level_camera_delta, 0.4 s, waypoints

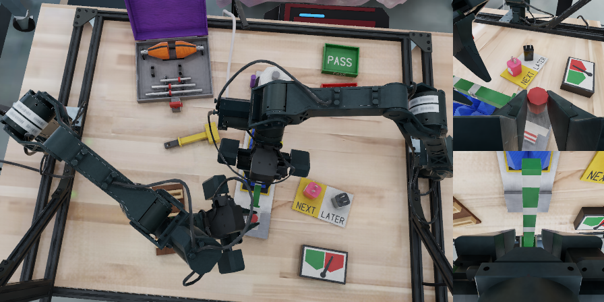R 74 832 155, -9 80 -59, 99 -1 -17, 33. L 57 810 73, 84 51 18, 20 0 -98, 18. Camera 964, 0 97 26, 100 0 0

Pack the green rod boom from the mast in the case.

R500507497500501500499 L500500499500500499491
